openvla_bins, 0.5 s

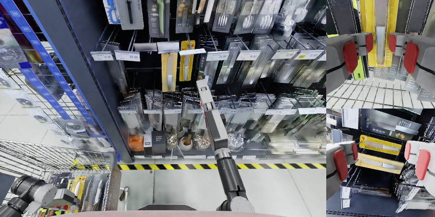R 166 -63 652, -5 -74 67, 26 64 72, 106. L -493 529 836, -5 65 76, 100 -2 8, 40. Base. Camera 1461, -2 -64 -77

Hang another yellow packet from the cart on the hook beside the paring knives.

128 128 128 128 128 128 255 128 130 131 128 128 128 98 128 128 128
